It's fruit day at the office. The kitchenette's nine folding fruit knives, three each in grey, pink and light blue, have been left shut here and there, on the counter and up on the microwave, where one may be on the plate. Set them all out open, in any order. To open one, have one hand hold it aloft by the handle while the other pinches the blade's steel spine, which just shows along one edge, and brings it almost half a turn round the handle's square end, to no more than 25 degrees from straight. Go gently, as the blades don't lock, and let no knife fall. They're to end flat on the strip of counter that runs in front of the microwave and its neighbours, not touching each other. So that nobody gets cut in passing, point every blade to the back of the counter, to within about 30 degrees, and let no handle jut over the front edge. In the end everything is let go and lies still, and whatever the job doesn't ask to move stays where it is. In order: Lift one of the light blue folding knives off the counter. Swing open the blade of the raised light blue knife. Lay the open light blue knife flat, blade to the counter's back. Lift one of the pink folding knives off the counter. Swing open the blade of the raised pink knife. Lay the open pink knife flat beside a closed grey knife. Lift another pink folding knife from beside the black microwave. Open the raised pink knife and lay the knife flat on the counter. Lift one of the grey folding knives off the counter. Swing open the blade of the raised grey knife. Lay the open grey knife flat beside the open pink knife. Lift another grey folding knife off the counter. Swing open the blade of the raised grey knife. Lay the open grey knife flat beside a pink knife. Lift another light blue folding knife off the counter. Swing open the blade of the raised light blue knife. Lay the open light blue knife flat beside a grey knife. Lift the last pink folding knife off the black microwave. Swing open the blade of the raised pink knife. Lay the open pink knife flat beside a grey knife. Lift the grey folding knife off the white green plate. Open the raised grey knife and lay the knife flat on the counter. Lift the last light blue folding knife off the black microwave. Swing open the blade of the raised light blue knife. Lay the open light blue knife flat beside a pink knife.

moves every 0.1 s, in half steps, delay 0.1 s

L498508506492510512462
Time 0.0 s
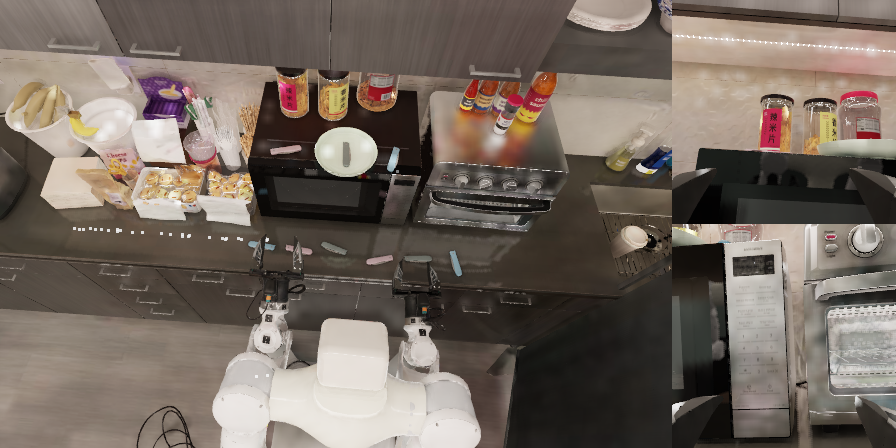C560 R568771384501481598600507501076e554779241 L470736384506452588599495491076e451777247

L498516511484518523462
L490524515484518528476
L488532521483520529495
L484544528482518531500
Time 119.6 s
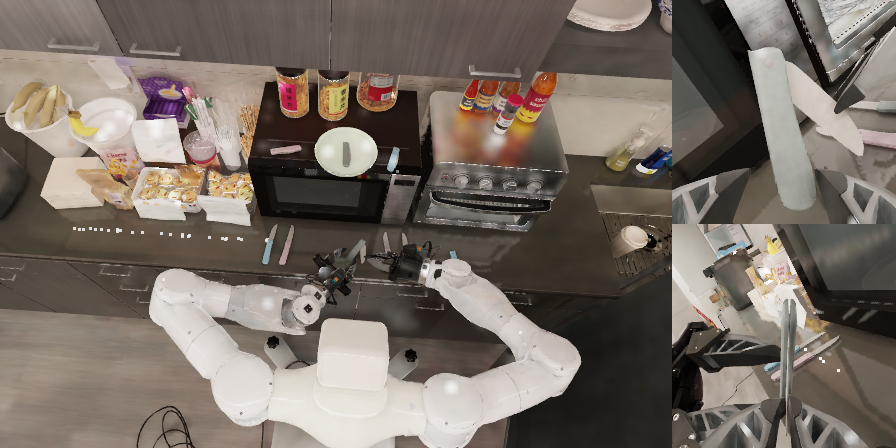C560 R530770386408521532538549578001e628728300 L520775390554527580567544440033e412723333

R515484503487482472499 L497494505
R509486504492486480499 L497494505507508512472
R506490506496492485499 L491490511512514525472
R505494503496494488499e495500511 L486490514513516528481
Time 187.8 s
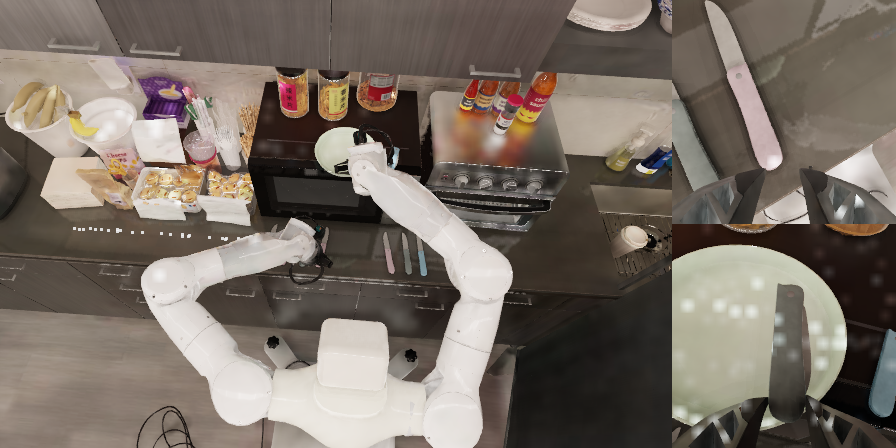C560 R525713429503575566598484513020e581683335 L496788389524594524583493444019e413709335

R552504458513482480490 L507470504505516496500e496478492
R546508464511486483490 L507472504505514496500e499474494
R537514460509482482490 L505474503504516498500
R545518458512478479490 L508470503504518498500
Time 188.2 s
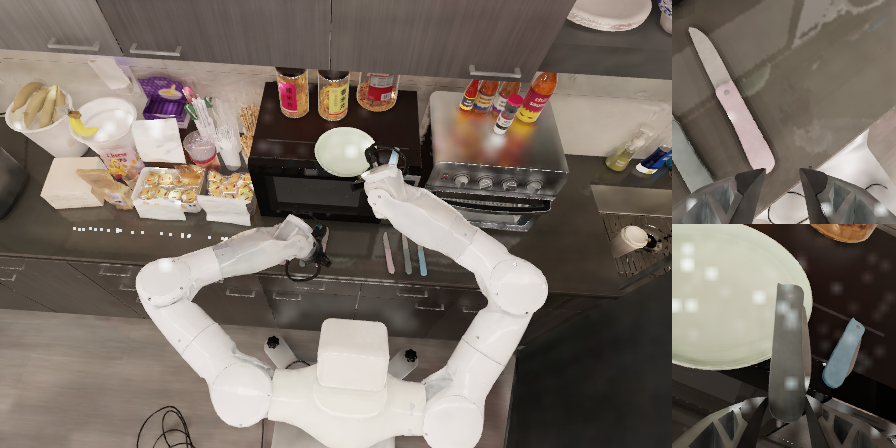C560 R535714422504568573593471522020e595681328 L497784388529593522575492434019e412706333

R535518466507484486490e553502461 L507470507504512498500
R529528464508482484490e549504459 L507468507505514496500e501474496
R540528462516476477490 L510462507505520496500e502468494
R527526470507484486490 L506472509506512499500
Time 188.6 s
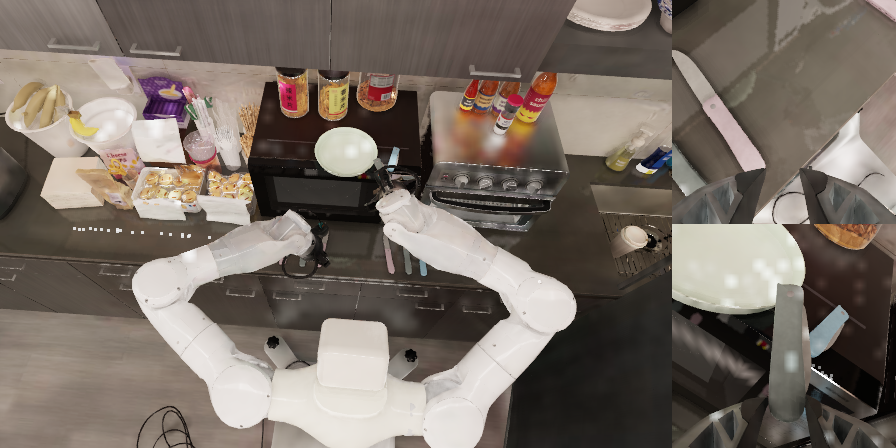C560 R543718415502561579584456532020e607684320 L499779388533592519566492425019e412704332

R518532469507484486490 L510472507506514499500
R526536465514476478490e548516450 L515460503504522498500
R525552456513474477490e549518441 L520448506505522496500e513460499
R522550460514474476490 L522448507507522497500e517450499
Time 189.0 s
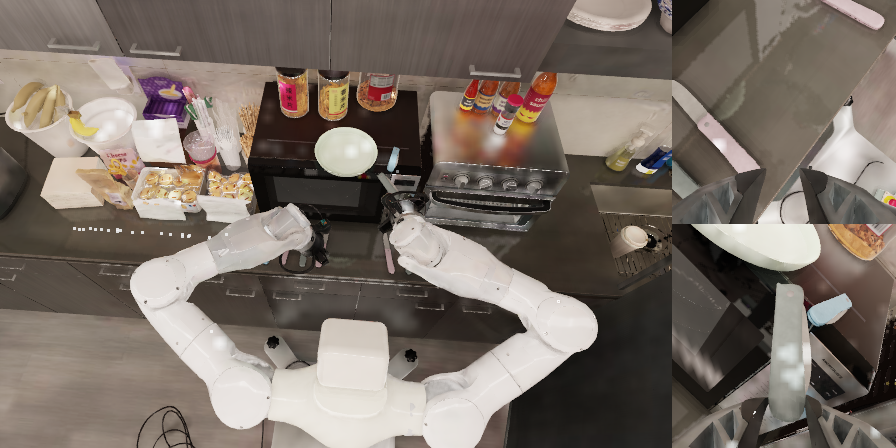C560 R548724408497554584572442539020e618690311 L501772387537591516555492417019e413701332

R515550464516472477490 L519452508507522500500
R511556466514474478490 L522452507506522499500
R504556469513474477490e525516456 L526446508506524499500
R501554469514474476490e520512460 L529444510506524499500e534446503
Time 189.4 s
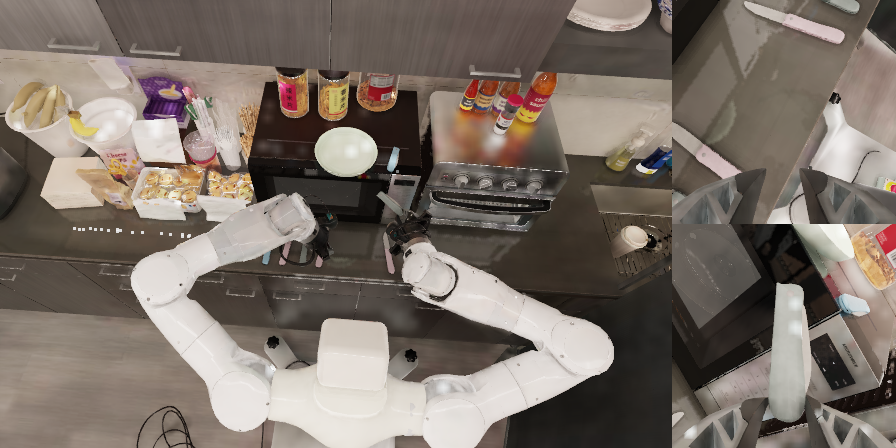C560 R551734402488543589552426543020e626696301 L505763387540591512539494408019e416693332

R502546475516474477490 L534444511506522499500e542436502
R498548477513474477490 L529450510505520503500
R497544479514474478490 L537452510505522503500
R495540482514474478490 L543448512506522502500
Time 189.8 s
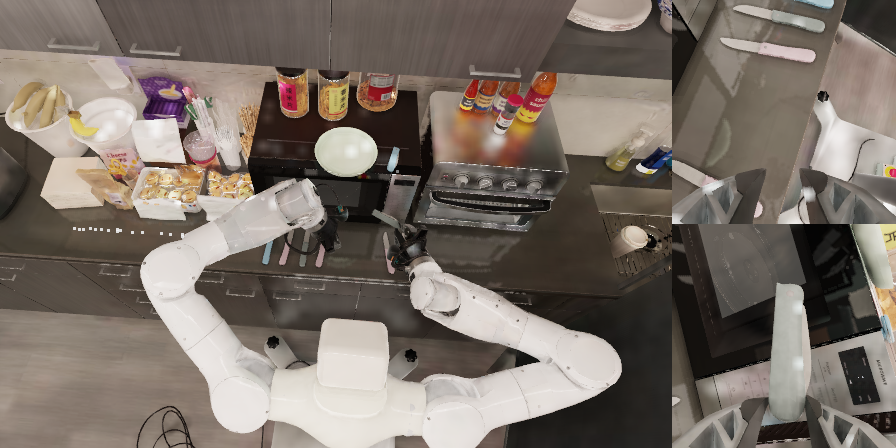C560 R551742397478536591532415542020e629699294 L511755387541591507526496403019e423684333

R496538485516476477490 L546450514505520503500e566450506
R496534488517474478490 L550452515504520505500e575448507
R497532491514474478490 L552460516502520508500
R499528494516476477490 L555466518499518509500
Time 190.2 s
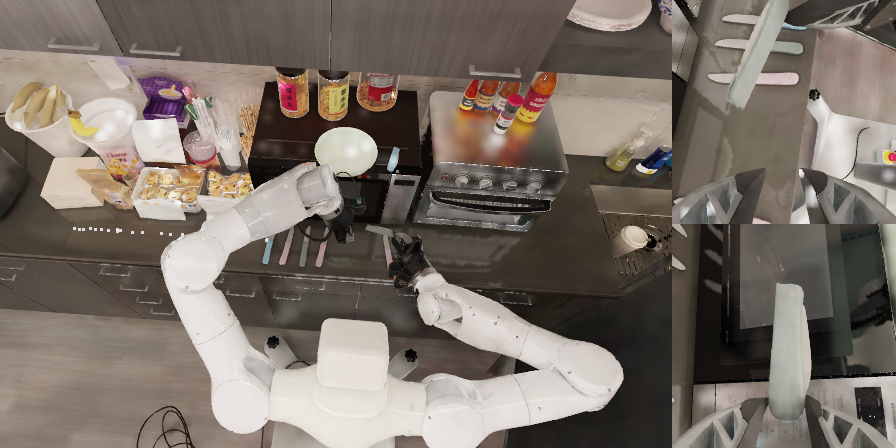C560 R548749394464529589508406534020e631703290 L520745388540592501510497400019e435675335

R498520496517476478490 L561476517498514511500
R501518496517476478490 L563488518496512514500
R503512499517476478490e504514486 L552508513492506516500
R503508502516476480490e503512488 L538520511489500517500
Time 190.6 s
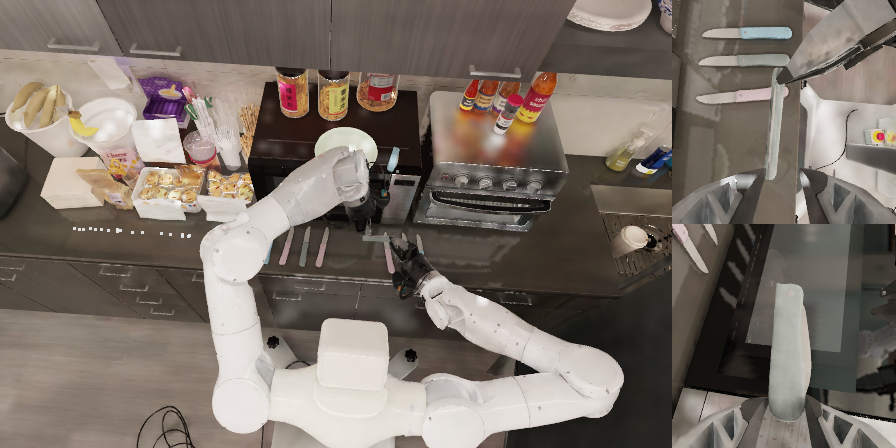C560 R546753392450524583484403519020e632704287 L532742391530595492498492400019e457673340

R507504504511486488490 L521514509493498510500
R507502504 L513514506e524496497
R503496502 L509518501e509494494
R502496501 L509522497
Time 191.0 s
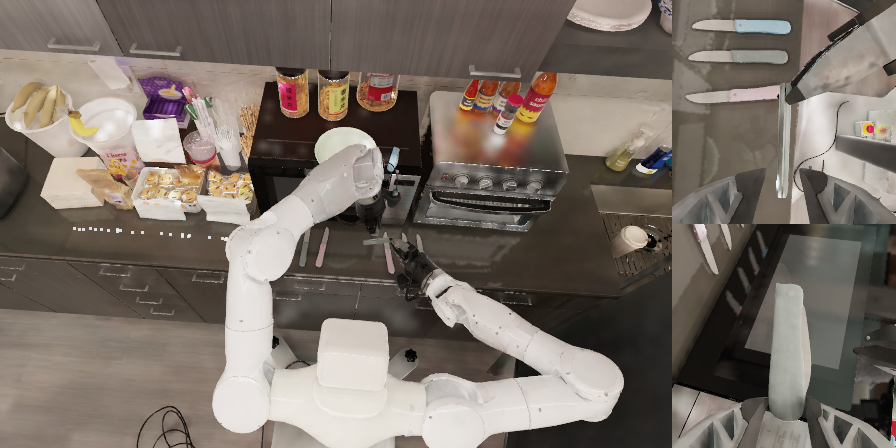C560 R547755392445524580476404511020e632706286 L536747392524596488500488401019e468676342

L509518497
L507510497
L508506496
L508508498
